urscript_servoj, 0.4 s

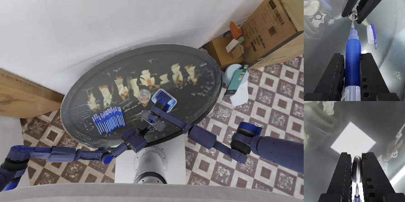R joints -57 98 29 -66 4 78 96, 275 -9 58, 1 -1 -100, -59 -81 0, 6. L joints 54 74 21 -61 90 45 -166, 223 32 55, 55 -70 -45, -51 -71 49, 10. Base. Head 0 76. Camera 216 0 932, 22 0 -97, 2 -100 0
servoj([-0.9970, 1.7146, 0.5075, -1.1464, 0.0726, 1.3609, 1.6790]) # right
rq_move(235) # right
servoj([0.9445, 1.2921, 0.3591, -1.0669, 1.5704, 0.7793, -2.8924]) # left
rq_move(225) # left
set_base([0.000, 0.000, 0.0000])
set_head([0.0000, 1.3244])

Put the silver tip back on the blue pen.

servoj([-1.0001, 1.7191, 0.5047, -1.1430, 0.0684, 1.3609, 1.6832]) # right
rq_move(255) # right
rq_move(255) # left
